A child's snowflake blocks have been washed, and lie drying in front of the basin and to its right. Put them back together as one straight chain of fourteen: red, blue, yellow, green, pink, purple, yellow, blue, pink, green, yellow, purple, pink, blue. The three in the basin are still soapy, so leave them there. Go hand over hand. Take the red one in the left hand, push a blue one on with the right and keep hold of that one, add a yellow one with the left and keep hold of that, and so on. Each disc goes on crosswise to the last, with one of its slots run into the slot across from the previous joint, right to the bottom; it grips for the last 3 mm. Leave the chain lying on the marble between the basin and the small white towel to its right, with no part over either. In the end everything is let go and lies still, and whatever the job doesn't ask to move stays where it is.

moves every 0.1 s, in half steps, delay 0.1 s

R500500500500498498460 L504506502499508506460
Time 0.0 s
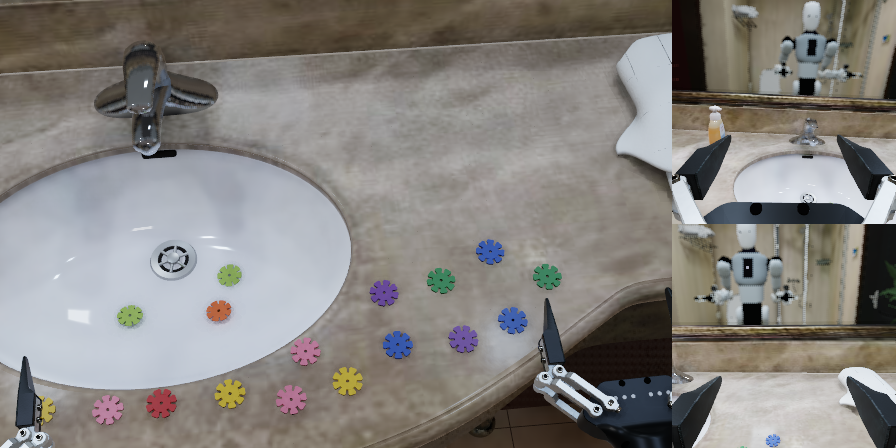C559 R558677339489495599599501511103e550685175 L426675324493494600400503493103e428676158

R500502502498496498460 L510510503496516514460
R498508504497492494460e577490498 L511518506495524522460e408478506
R497510506495490489470e603484499 L515524506495528524469e397474513
R487522506492482483482 L517528506493530525481
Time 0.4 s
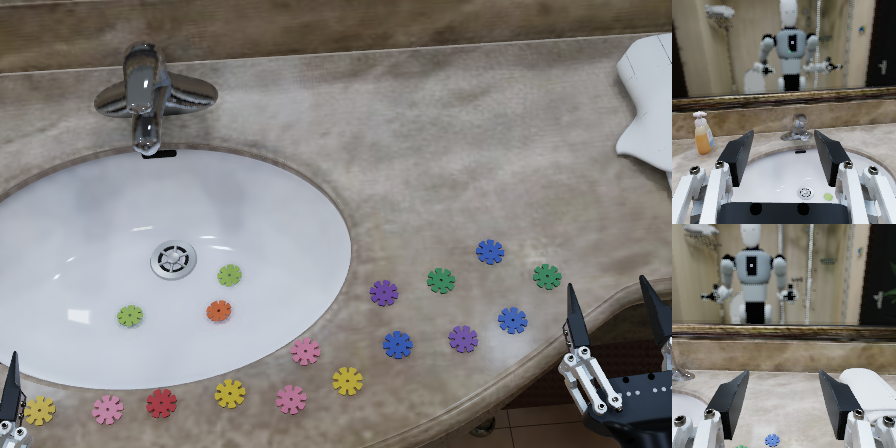C559 R558677340484497599599497516053e559684176 L429678325509497600401490509054e416674159

R487526510490480481492 L517528506493530525491
R492526513491480479500e605480528 L515526508495530526500
R494522515491478477500e609478534 L513524508495530526500
R488530515487474476500 L513524508495530526500
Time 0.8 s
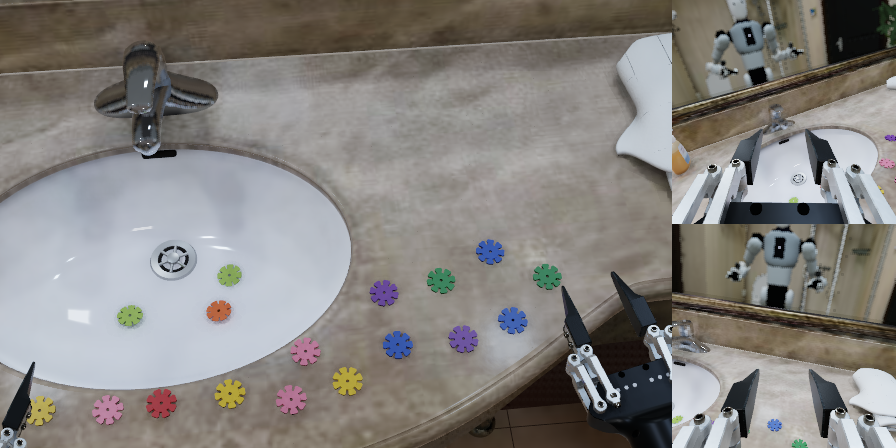C559 R555682342469508595594484531045e578681181 L434683326532506595409474532045e399669164

R492526517489476476500 L515522510495530526500
R494522517491476477500 L515524510495530526500
R494524517491476477500 L513522510495530526500
R496522518491476477500 L513524508495530526500
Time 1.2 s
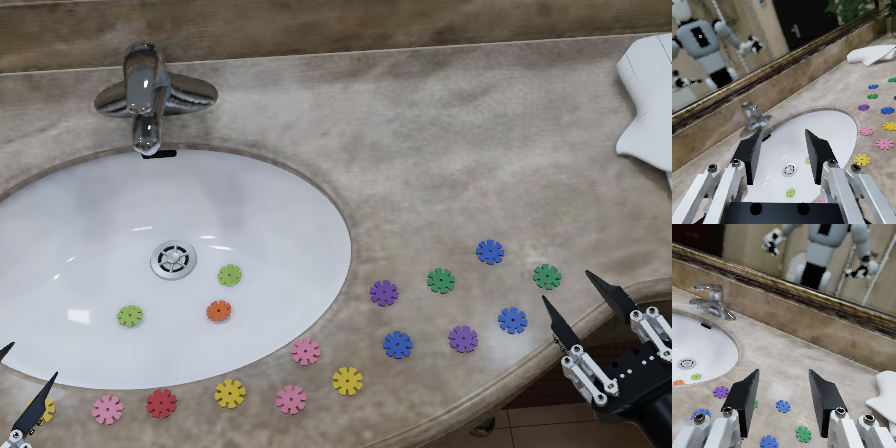C559 R553687345457519588585475547045e592678188 L438688327548515586422462550045e387665172

R494522517491476477500 L513522510495530526500
R493524519491476477500 L515524510495530526500
R491526519491476477500 L517524508495530526500
R492526517491476477500 L515526508495530524500
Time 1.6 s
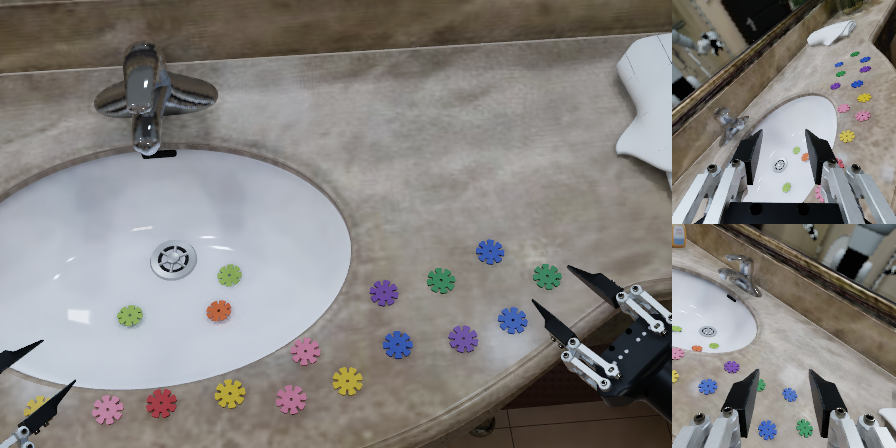C559 R551692348445535576568465565045e606672202 L442693329563531571446451569045e373659186

R492526517489476476500 L515524508497530524500
R494526517489476476500 L513526510495530526500
R494524517491476477500 L513524510495532526500
R494526515491476477500 L509524509495532526500
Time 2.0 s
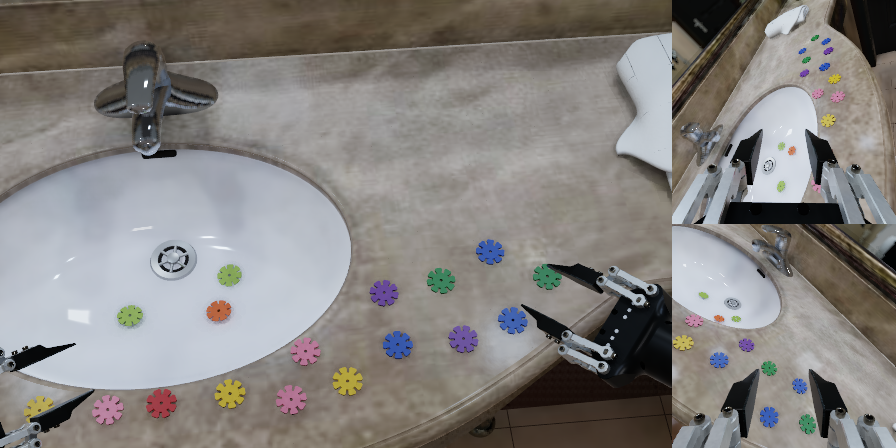C559 R548698351440550563549462578045e616665216 L445699329571545554473447580045e366654201

R494524515491476477500 L509526509495530526500
R496524518491476477500 L511524511497530526500
R496524518491476477500 L511522511497530524500
R496522518493478477500 L511522509495528524500
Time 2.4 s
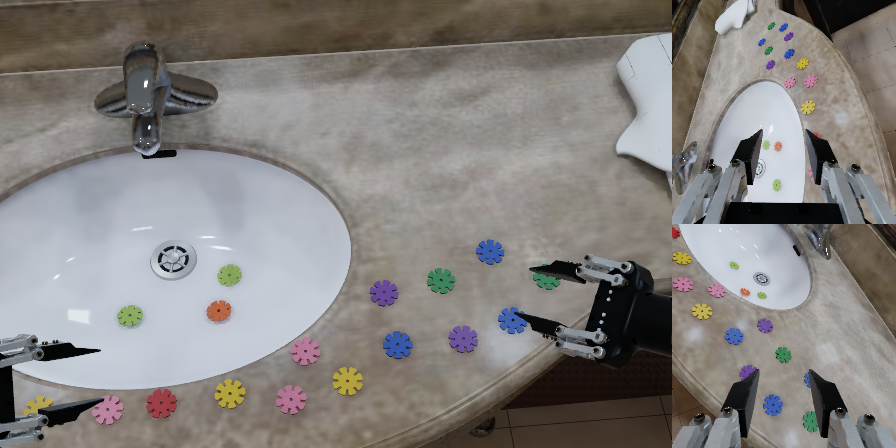C559 R547704353440564547528462588045e621660231 L448705330571561535502448585045e365657216

R494522515493476477500 L509524509495530524500
R492522515491476477500 L511522509497530524500
R494520517491476479500 L509524511497530524500
R492520517492476481500 L509526509495530524500
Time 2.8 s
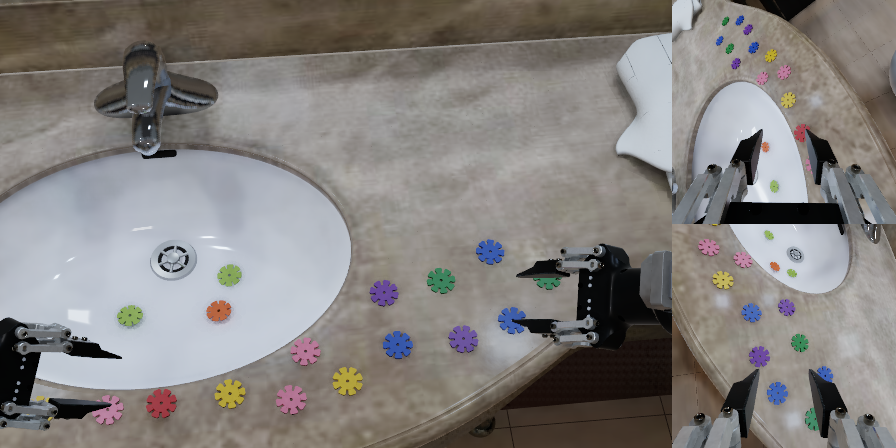C559 R546710354445577531506466594045e620659245 L450711330565574517531454584045e369662231

R494522515493478479500 L507526509495530524500
R492524513491476479500 L507526507495530524500e512482578
R490524513491476479500 L505528507495530524500e508470578
R492524513491476479500e477482572 L499528506495530526500
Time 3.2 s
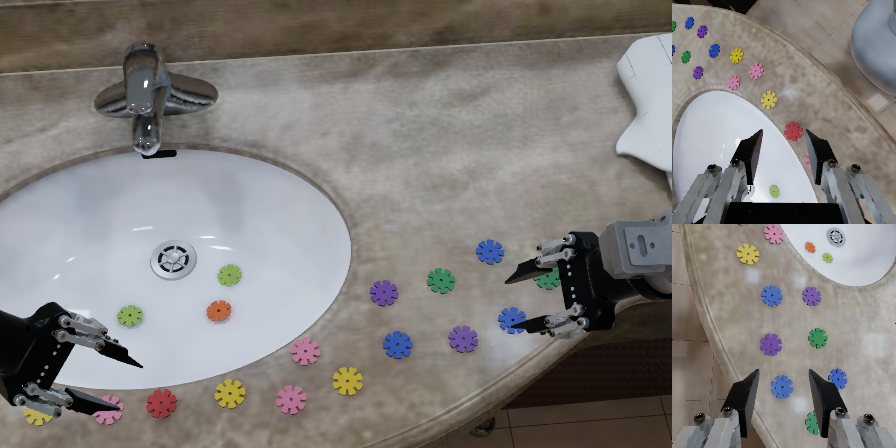C559 R545716356454587517485473595045e615659259 L451717331553585500556465575045e373662247

R491524511491476479500e479474572 L503530504495530526500
R497524510491476479500 L505530505495530524500e521472573
R495526509491476479500 L501530504495530524500e510442576
R495528507491476479500 L495528505495530526500
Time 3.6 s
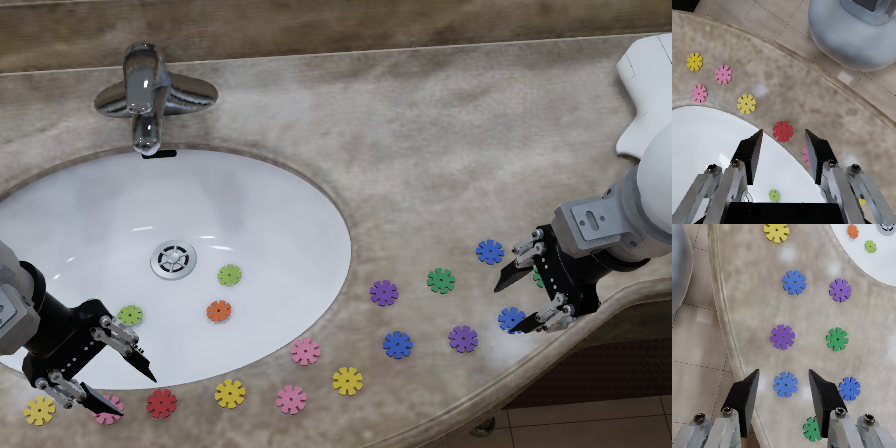C559 R544722357467594503465485592045e609656272 L451723331535593487576480562045e378656262

R493528505491476479500e469468565 L498528504495530526500
R495528505489476478500e471460565 L498530502495530526500e528436576
R503526506491476477500 L494528503495530526500e533436573
R499514506496486485500 L493516505496518516500
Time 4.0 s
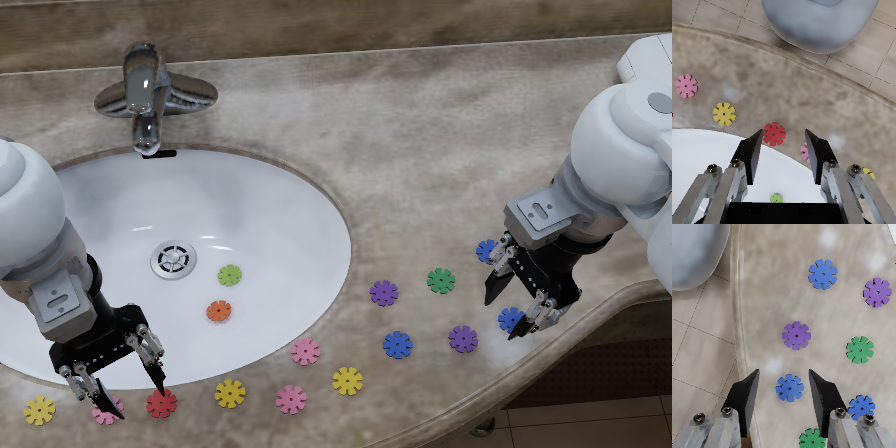C559 R544728357483598492448498585045e604652282 L451729331514596477590497543045e382646275

R496512503499494496500 L496514503499506508500
R502516502e506470513 L494518501e502476512
R500518500e508462513 L500518498500502502500e502468516
R510514501 L496514501
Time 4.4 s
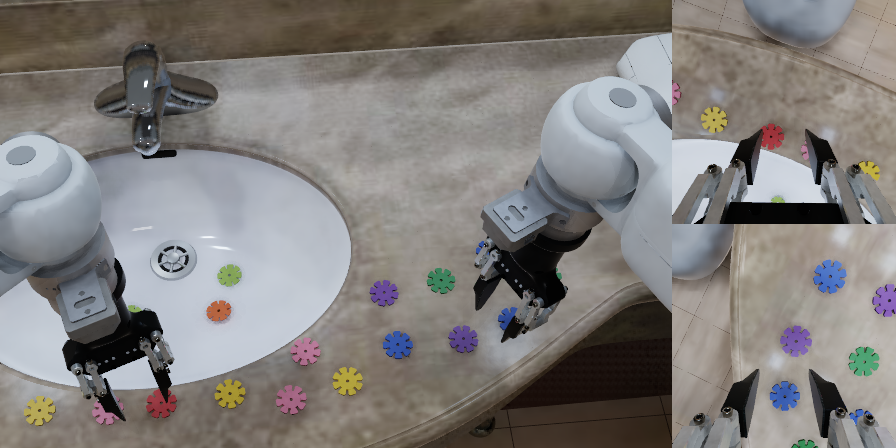C559 R542731357484598490445499584045e602650286 L451732331510597476591500541045e384641280

R506512503 L500514502500502502500
R502514500 L500516500e508476515
R500514500e500474512 L500516498498502502500e506466517
R500512498e502472512 L494506503
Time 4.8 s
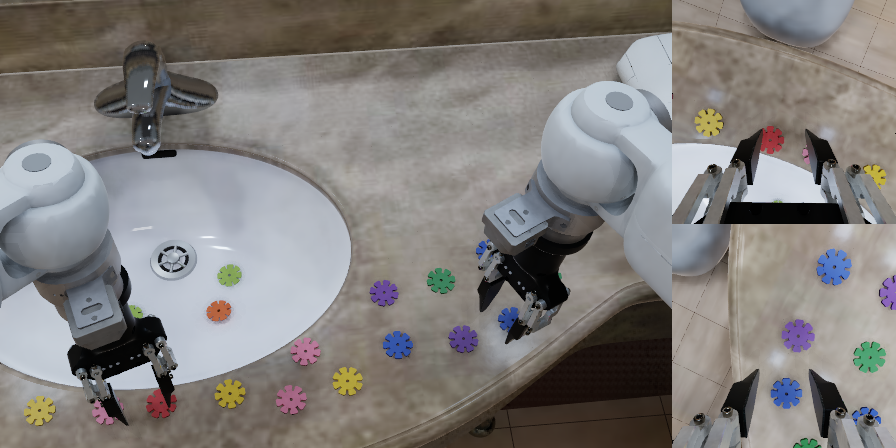C559 R542734357483598490446499584045e602647287 L451735331509597476592501540045e385637282

R510502501
R504498502
hold
hold
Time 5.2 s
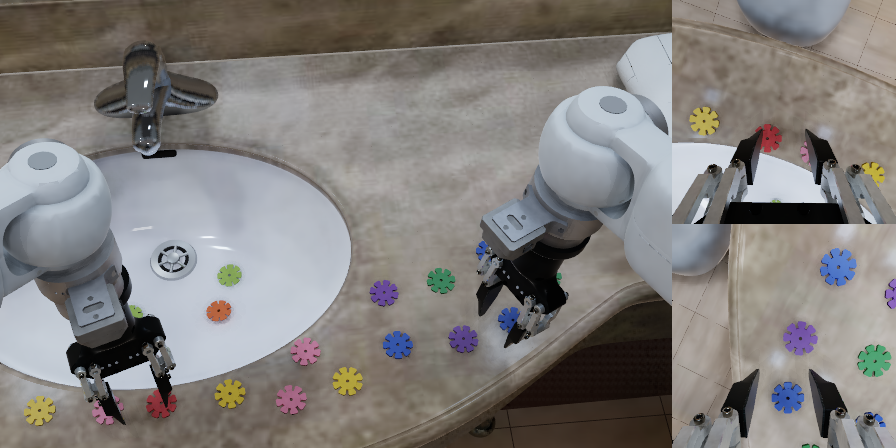C559 R543734358485598490446500584045e602644288 L450735332509597476592502539045e386635283

R504502502501500496500 L502502500502502500500
R507504505
R507504507503500494500 L502502500506500501500e499472506
R511506509505500493500e501474510 L501504504508500503500e499466508
R507506507505498495500e500468512 L499502504507500505500
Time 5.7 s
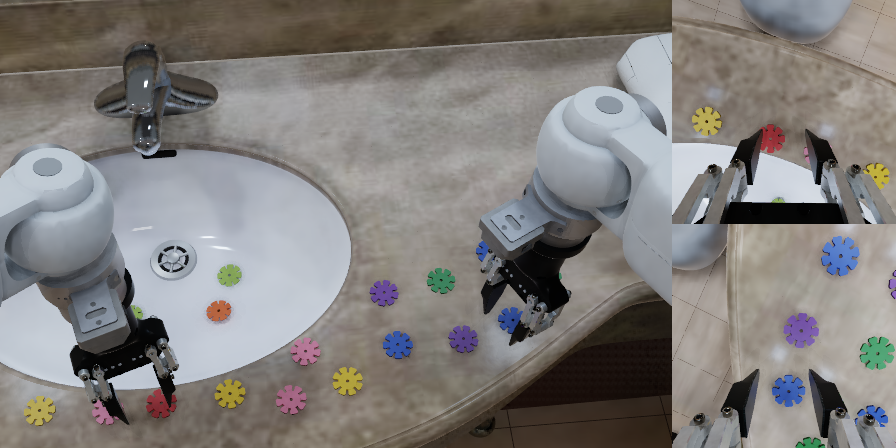C559 R544735359488599492446500584045e602643288 L451736332508597479592501539045e386633284

R515502508503498492500 L503504506509500505500
R513504510503500492500 L505506505510502503500
R509504509505500493500 L505506505510502503500e501480506
R507506507505500495500e499482508 L503506504511500506500e501476506
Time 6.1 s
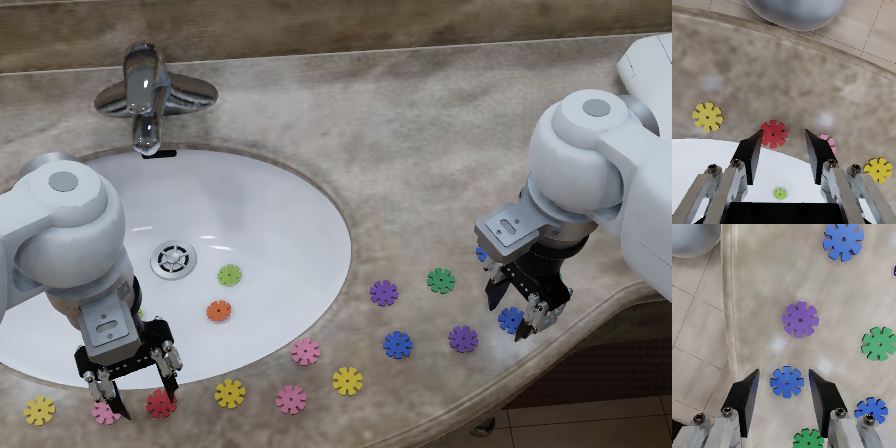C559 R547736361493600495446500584045e602639290 L451737333505599485592501540045e386630284

R507506507505500495500e499478510 L505506509513500508500
R515502508503500492500 L509506505511502506500
R513502510503498492500 L509508505514502504500
R511506509505498493500 L507508505513502506500
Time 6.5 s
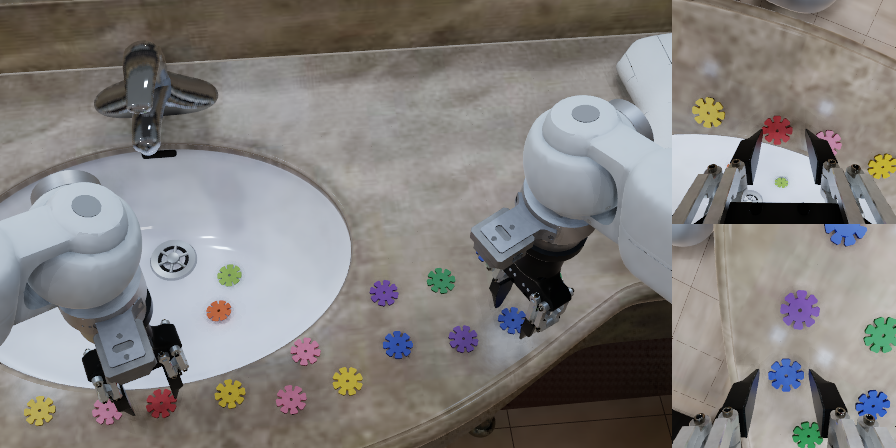C559 R549737362497600498446500584045e602637291 L452738336501600495592501540045e386628285

R507506507505500495500 L506508501511502506500
R502506502e497484508 L506508501506500503500
R500506500e497482510 L504508497
R504504501 L500508498
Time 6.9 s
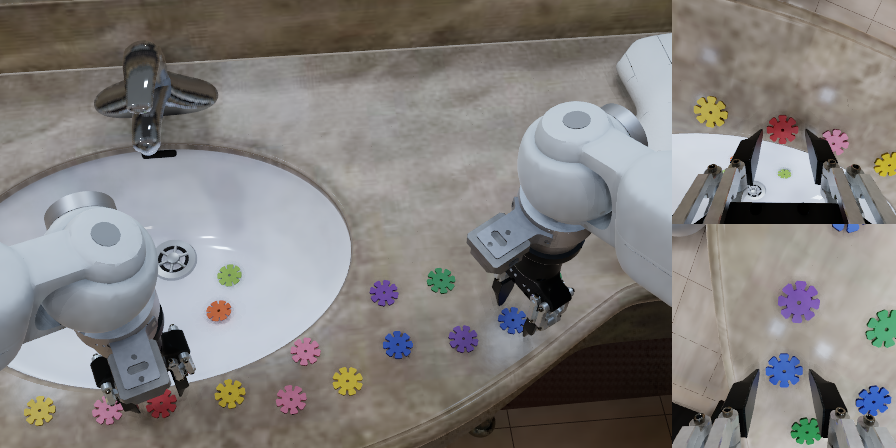C559 R550738363499600500446500584045e602636292 L453739336498600499592502539045e386628285

R500504502 L500508500
R500506502 L500508500e502494502
R500500500 L500500500
R500500500 L500500500
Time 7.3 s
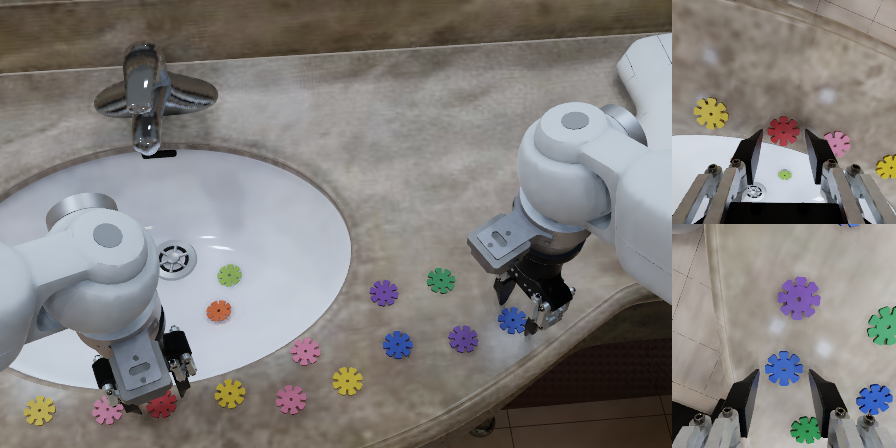C559 R550739363499600500446500584045e602635292 L453739336498600499592502540045e386628285

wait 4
R496502498
R495506495
R495508495
R497510496
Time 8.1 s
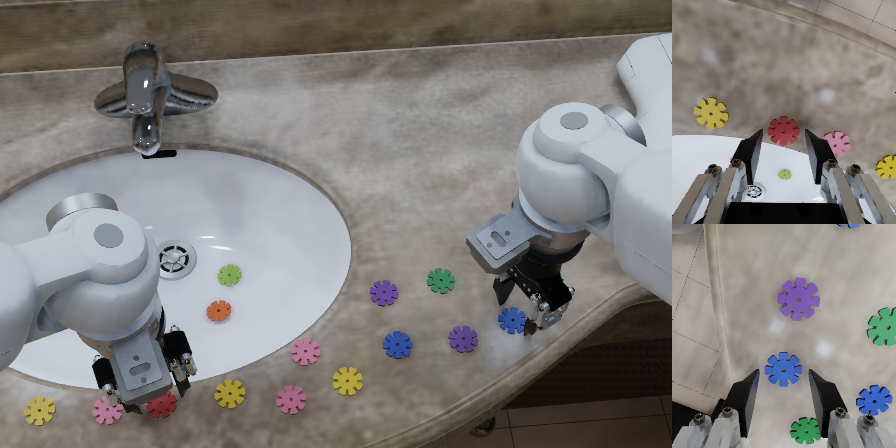C559 R550739363499600500446500584045e601635292 L453739336498600499592502540045e387628286

R500500500
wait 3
R498498498 L500498500
R497496496 L502496500
R498500498 L502500500
R500506500 L500504500
R502506500500500498494 L500504500500500500495
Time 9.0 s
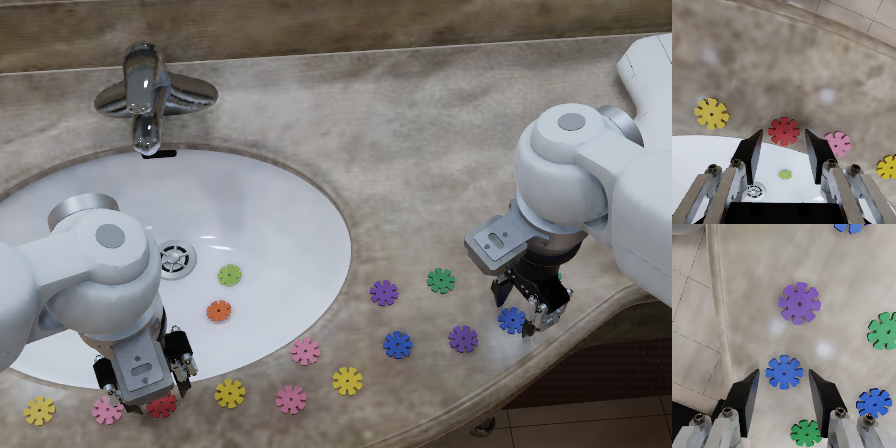C559 R549739363499600500446500584045e601635292 L453739336498600499592502539045e387628286

R500504498500500498494e497492506 L500504500500500500495
Re497492506 L498504500
L498504498
L498504498
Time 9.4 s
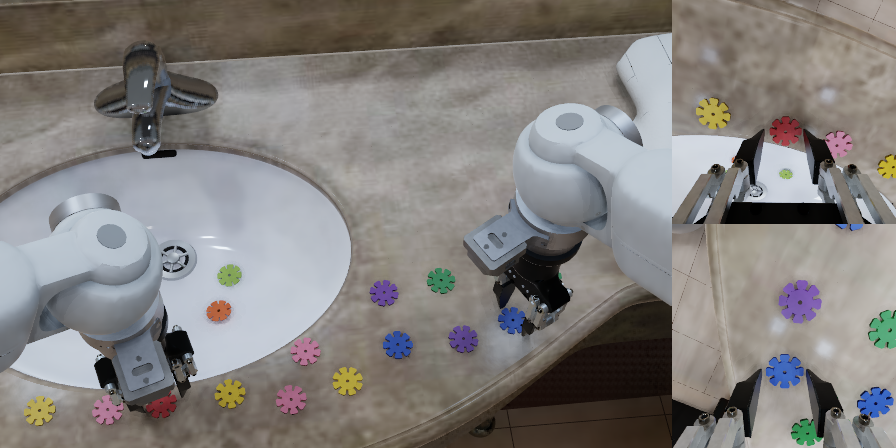C559 R550739363500600500446500584040e601634293 L454739337498600500592502539042e387628286

L498504498
R500504500500500500477 L498504498500500500477
R500504500500500500477 L498504498500500500477
R498504500500500500484 L499504496500500500483
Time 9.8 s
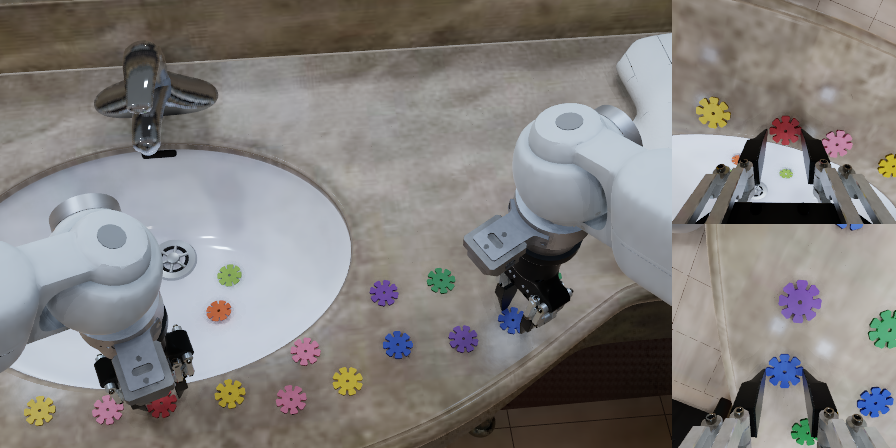C559 R550739363500600500446500584031e601634293 L454739337498600500592502539031e387628286

R498504500500500500487 L499504496500500500488
R500504498500500500487 L499504496498500500488
R500504498500500500487 L499504496498498500488
R500504498 L499504496
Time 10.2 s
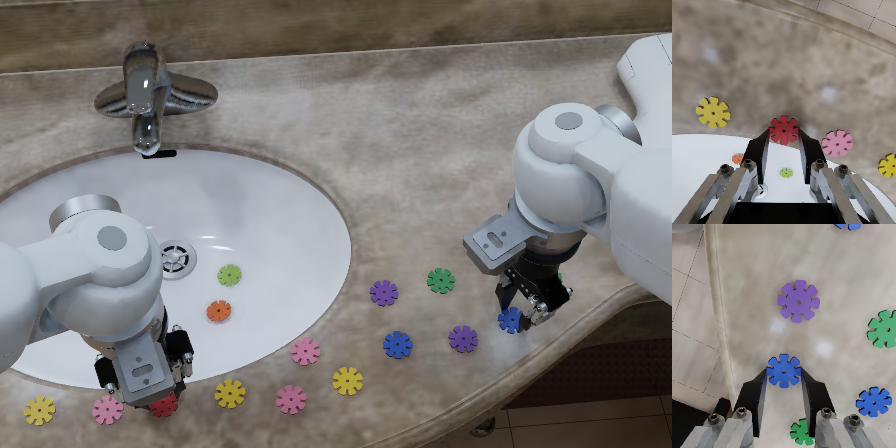C559 R550739363500600500446500584031e601634293 L454739337498600500592502539031e387628286

R500504498 L499504496
R500504498 L499504496
R500504498 L499504496
R500504498 L499504496
R500504498 L499504496
R500504498 L499504496
R500504498 L499504496
R500498498 L499504496
R500494498 L499502496
R498468500512490502490 L499494496500500498490
R498442502526482503490 L499488496502502498490
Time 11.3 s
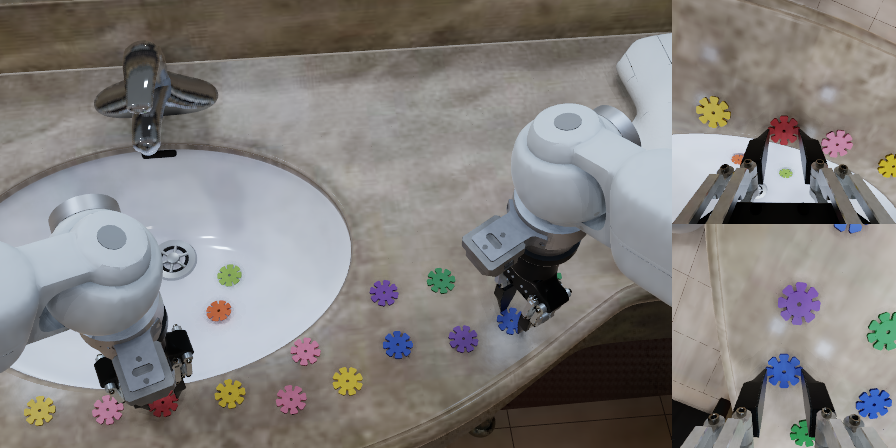C559 R549738363500600501444499583031e602633292 L454739337498600500592502540031e386627285

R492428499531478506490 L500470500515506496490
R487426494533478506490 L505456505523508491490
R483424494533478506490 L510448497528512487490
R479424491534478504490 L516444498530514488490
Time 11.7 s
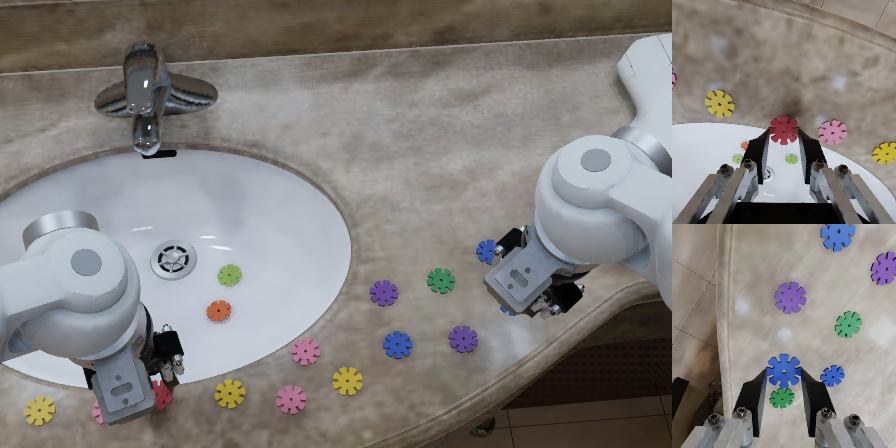C559 R547725363495597523433480571028e613627283 L453733338502599512593493535031e380625280

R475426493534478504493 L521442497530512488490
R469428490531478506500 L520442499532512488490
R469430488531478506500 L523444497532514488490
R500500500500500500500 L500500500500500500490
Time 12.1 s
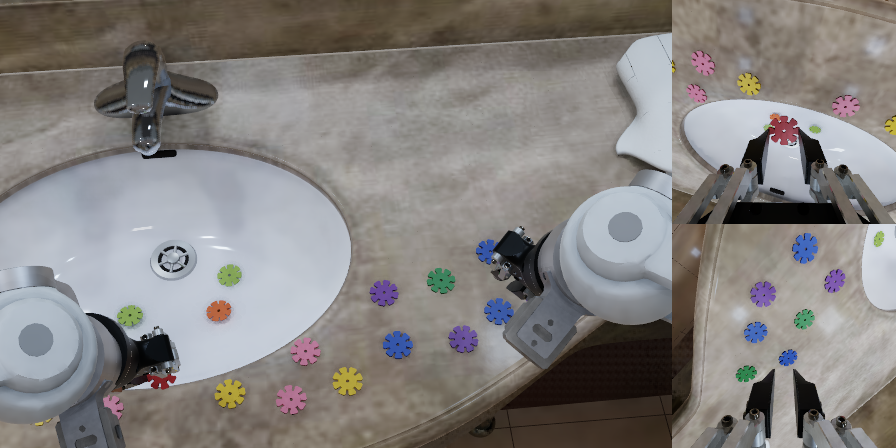C559 R540708361485588546423461550018e620624273 L457721339513592537595477522031e371623270

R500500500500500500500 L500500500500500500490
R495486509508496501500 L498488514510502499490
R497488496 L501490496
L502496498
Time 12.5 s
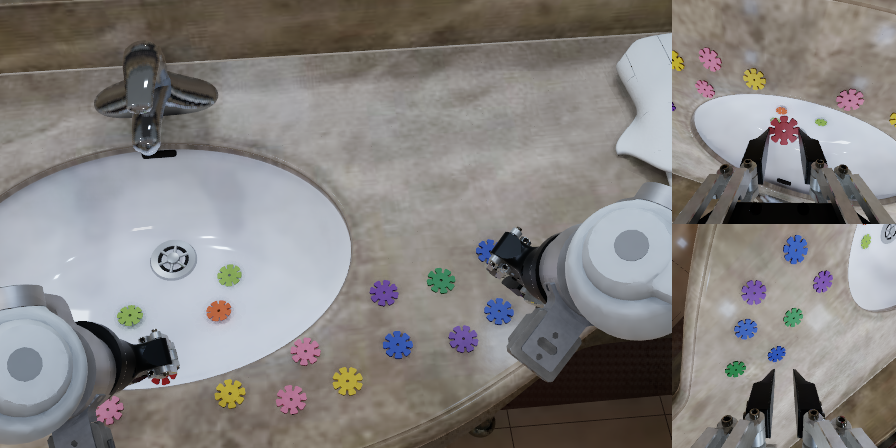C559 R540709361485588546423461550018e622623271 L456721339513592537595478522031e370622268

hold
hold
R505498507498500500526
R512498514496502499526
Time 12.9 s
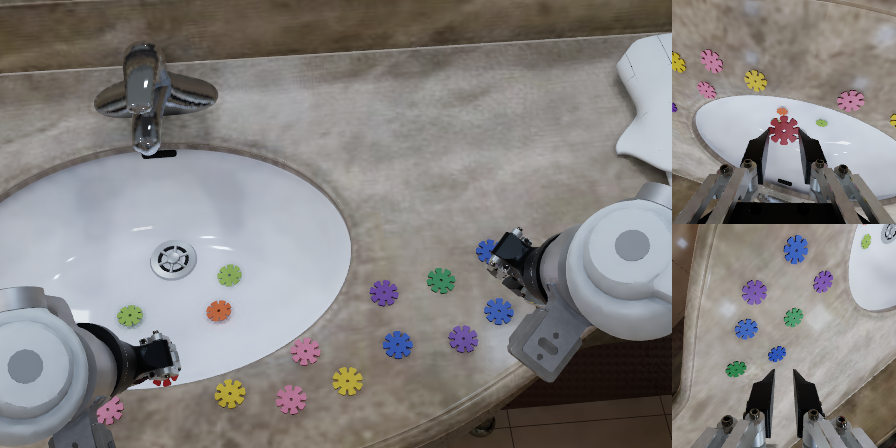C559 R540709361485588545423461550025e621623272 L456721339513592537595477522031e370622268

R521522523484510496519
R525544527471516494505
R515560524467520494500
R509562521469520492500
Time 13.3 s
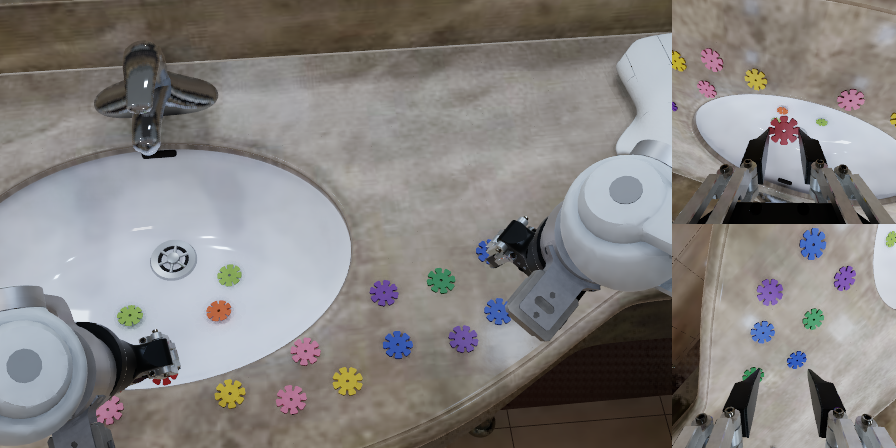C559 R544716364490594532426472562043e617624278 L456721339513592538595477522031e370622268

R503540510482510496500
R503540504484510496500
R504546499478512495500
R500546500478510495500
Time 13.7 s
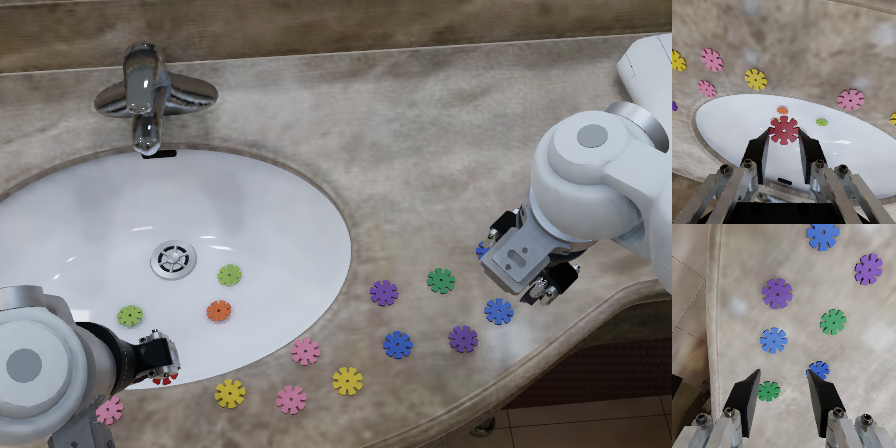C559 R545726366496599515433486573043e609628287 L456721339513592538595477522031e370622268

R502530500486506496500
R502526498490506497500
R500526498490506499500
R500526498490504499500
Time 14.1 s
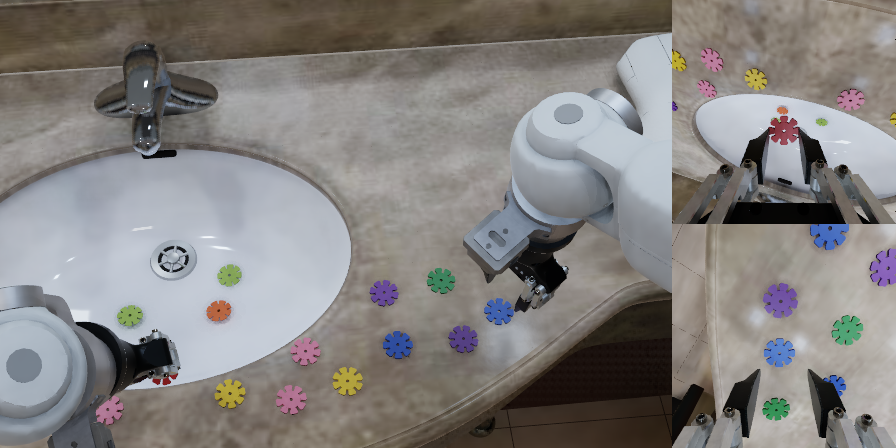C559 R545731366498600507436493577043e603630292 L456721339513592538595477522031e370622268

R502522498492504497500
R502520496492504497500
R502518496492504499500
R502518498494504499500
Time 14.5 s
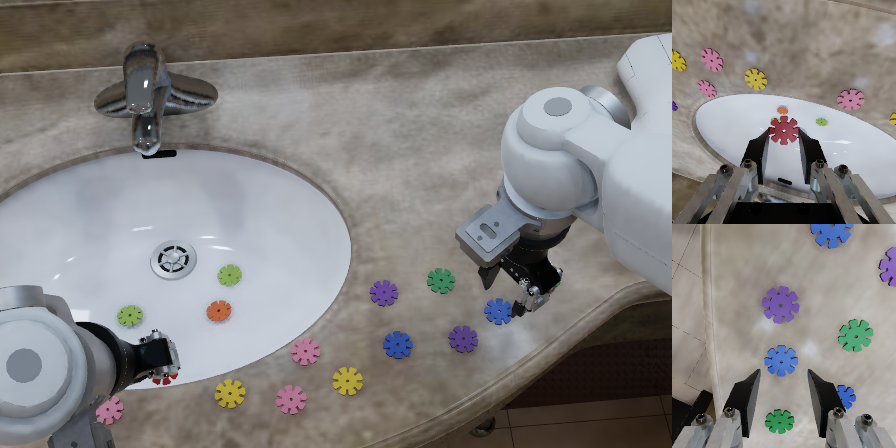C559 R546734366499600503438497578043e600632294 L456721339513592538595477522031e370622268

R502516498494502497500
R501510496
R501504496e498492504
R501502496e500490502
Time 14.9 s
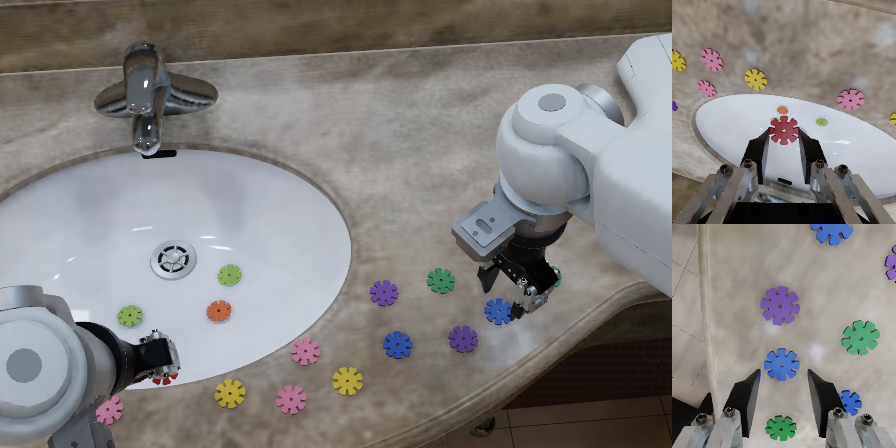C559 R546737366500600499439500579043e598633296 L456721339513592538595477522031e370622268

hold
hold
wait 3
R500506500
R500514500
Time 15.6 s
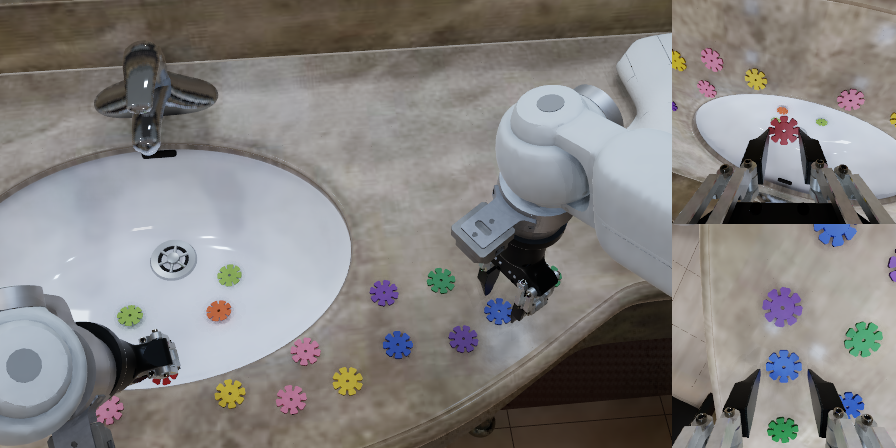C559 R546737366500600500439500579043e598632296 L456721339513592538595477522031e370622268

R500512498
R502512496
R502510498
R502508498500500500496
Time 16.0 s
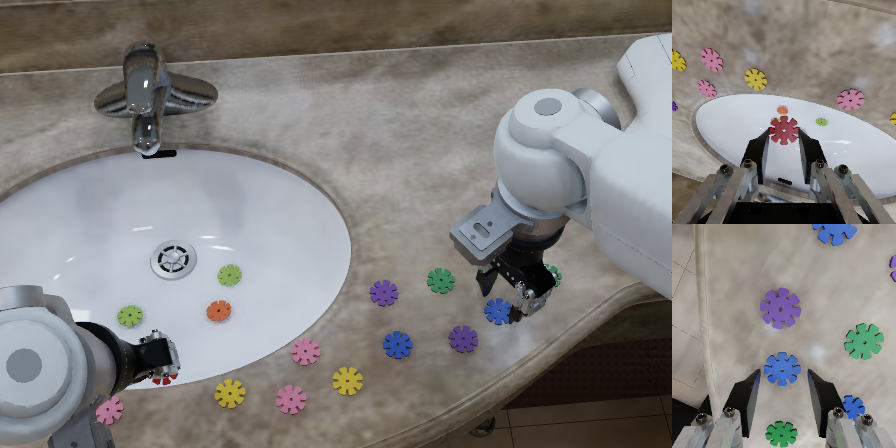C559 R546738366500600500439500579043e597632296 L456721339513592538595477522031e370622268

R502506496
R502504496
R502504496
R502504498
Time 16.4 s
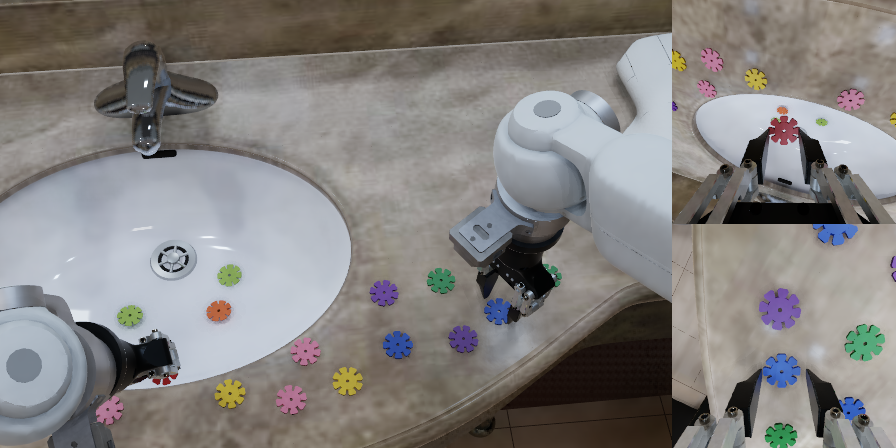C559 R545739366500600500439500579040e597633296 L456721339513592538595477522031e370622268

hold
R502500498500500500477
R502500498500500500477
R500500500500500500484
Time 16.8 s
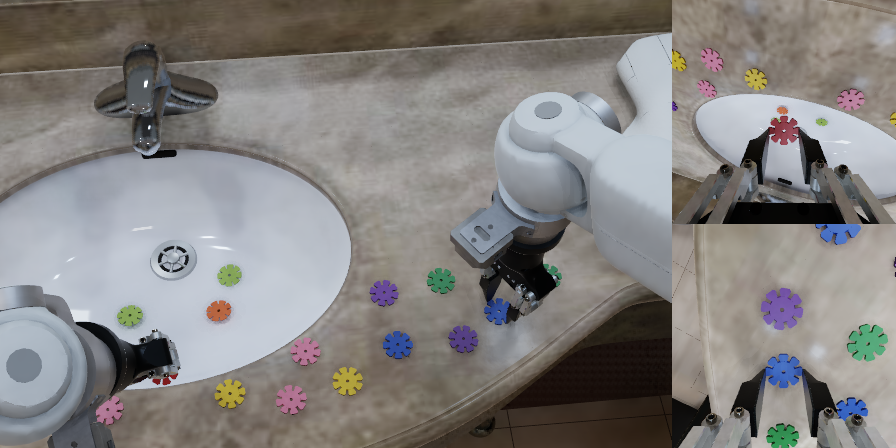C559 R546739366500600500439500579031e597633296 L456721339513592538595477522031e370622268

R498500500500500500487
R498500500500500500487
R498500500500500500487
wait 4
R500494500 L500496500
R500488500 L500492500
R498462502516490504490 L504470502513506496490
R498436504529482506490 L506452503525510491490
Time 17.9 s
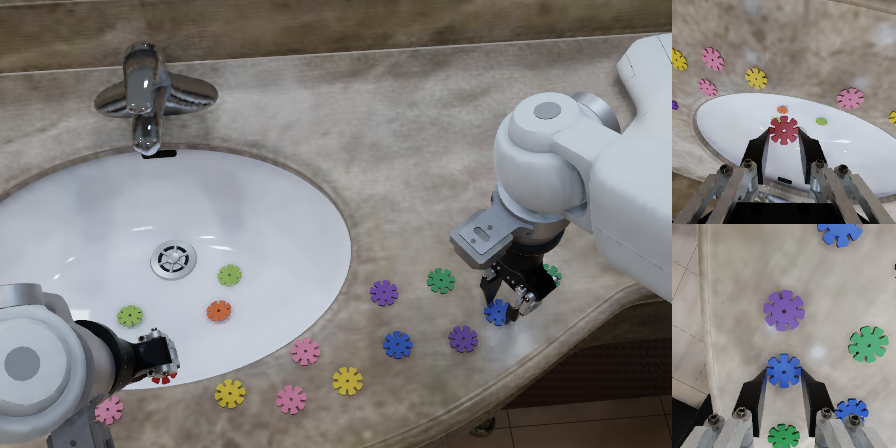C559 R545736366499600504437497577031e600631294 L456718340515590541595476519031e368622265

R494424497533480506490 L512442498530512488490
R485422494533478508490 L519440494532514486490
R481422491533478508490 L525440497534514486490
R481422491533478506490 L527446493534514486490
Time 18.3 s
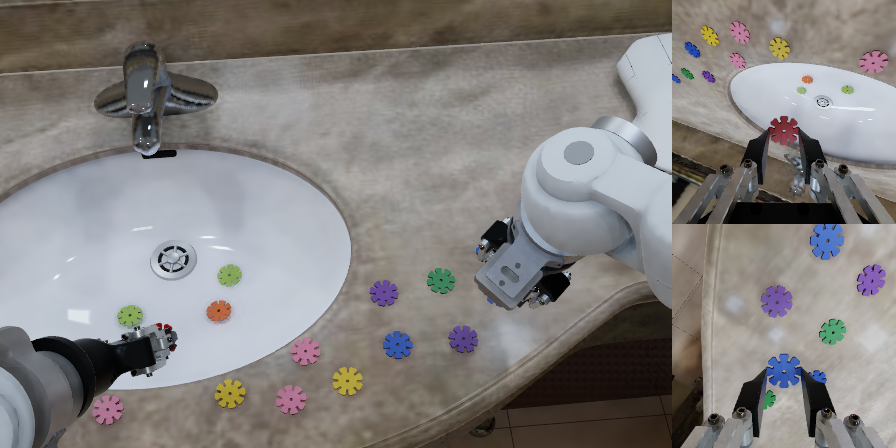C559 R543722365493596527426477563031e612625284 L459705342527576560593465503031e362621254

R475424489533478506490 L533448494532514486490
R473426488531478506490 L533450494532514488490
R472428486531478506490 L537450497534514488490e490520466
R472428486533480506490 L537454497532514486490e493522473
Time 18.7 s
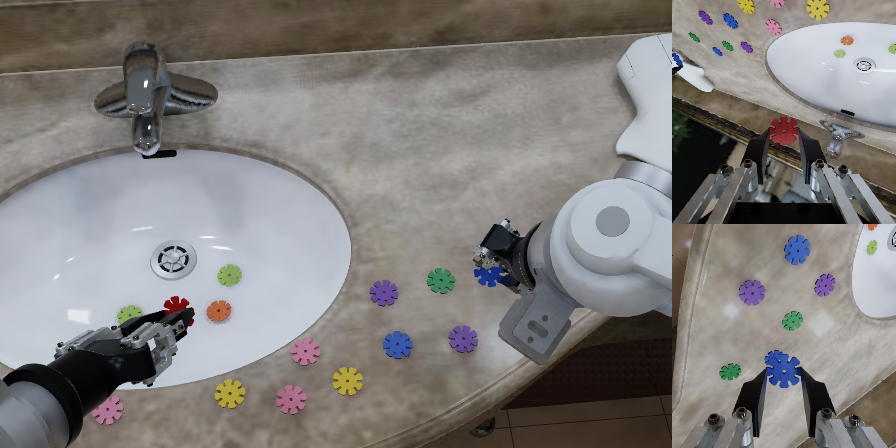C559 R538709363484588545419463546031e620622274 L465694342538558572590459486031e359622247

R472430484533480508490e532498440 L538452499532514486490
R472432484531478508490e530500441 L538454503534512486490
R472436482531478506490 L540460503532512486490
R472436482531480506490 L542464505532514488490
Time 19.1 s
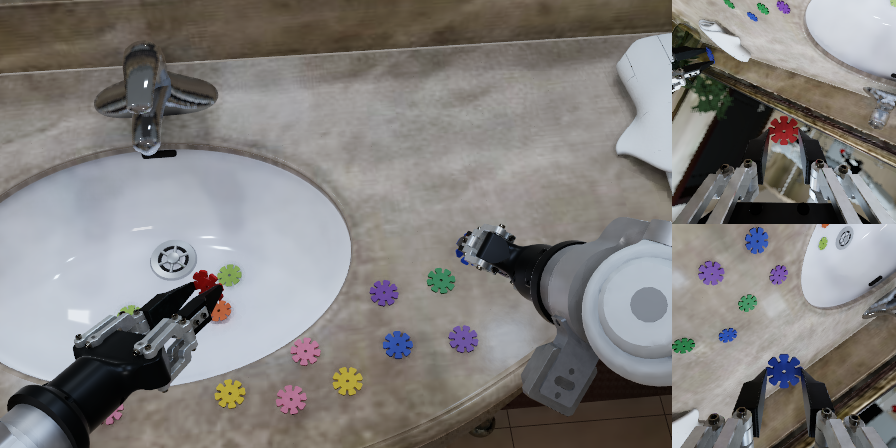C559 R531694361472574561416450522031e626621263 L473682343550533580583456466031e359626244

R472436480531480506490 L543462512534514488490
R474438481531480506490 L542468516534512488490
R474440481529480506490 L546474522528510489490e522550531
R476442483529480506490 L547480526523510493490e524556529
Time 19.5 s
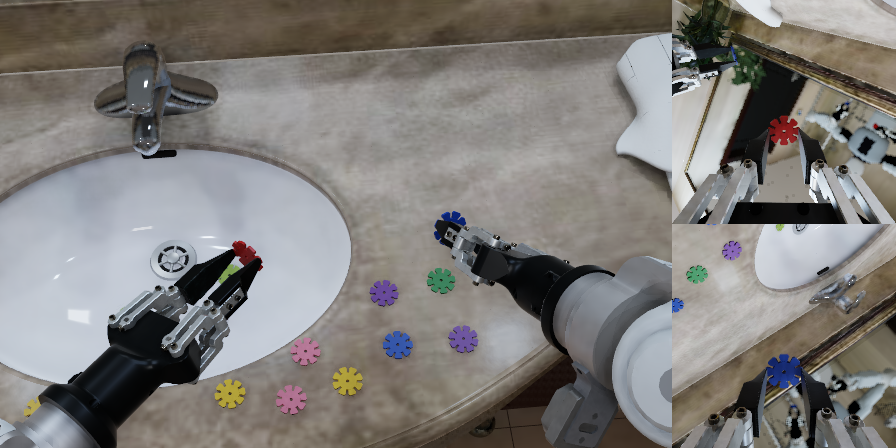C559 R524680357458556572417444495031e629619254 L483672346560508580575460448031e362631251

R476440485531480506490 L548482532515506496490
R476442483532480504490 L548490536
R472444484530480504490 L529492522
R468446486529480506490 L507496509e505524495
